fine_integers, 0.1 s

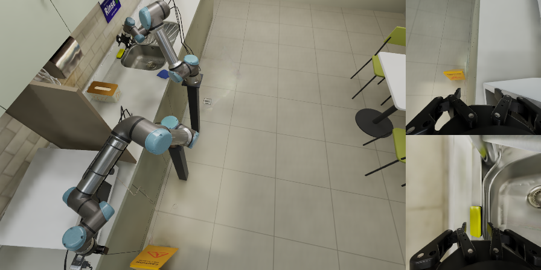R 714 -497 82, 53 1 -85, -85 -1 -53, 58. L 159 1064 182, 15 19 -97, 98 6 17, 88. Camera -353 928 1293, 10 -47 -87, -98 -21 0
71434,-49723,8193,-19176,18893,-5405,5830,15889,106418,18181,-21058,-22741,-3826,8751

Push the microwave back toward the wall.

71437,-49732,8181,-19161,18917,-5416,5819,15790,106314,17553,-21063,-22761,-3820,8756
